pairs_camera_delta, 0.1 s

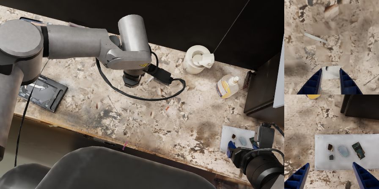R 318 165 786, 8 -21 97, 98 17 -5, 69. L -20 -59 881, 0 25 97, -33 91 -24, 26. Camera 905, 0 -25 -97

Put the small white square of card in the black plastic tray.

R: position x=+0 y=+0 z=+0 rotation rx=+0.0 ry=-0.1 rz=+0.0 grip=+1 | L: position x=-19 y=-7 z=-25 rotation rx=+0.0 ry=+0.1 rz=+0.0 grip=-26
